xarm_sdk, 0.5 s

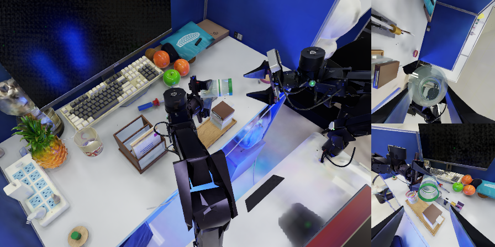R 301 -112 228, 65 73 -21, 75 -67 -3, 81. L 378 -18 203, 28 -95 -16, 33 -6 94, 56. Camera 18 368 766, 44 -35 -83, -62 -78 0
right.set_servo_cartesian([300.7, -111.8, 228.4, -172.7, -77.8, 41.1])
right.set_gripper_position(786)
left.set_servo_cartesian([377.6, -17.9, 203.1, 99.6, 17.4, 19.3])
left.set_gripper_position(541)

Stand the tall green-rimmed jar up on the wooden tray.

right.set_servo_cartesian([301.6, -111.0, 229.5, -173.8, -78.6, 42.6])
right.set_gripper_position(790)
left.set_servo_cartesian([377.1, -21.6, 204.9, 98.3, 18.8, 18.4])
left.set_gripper_position(147)
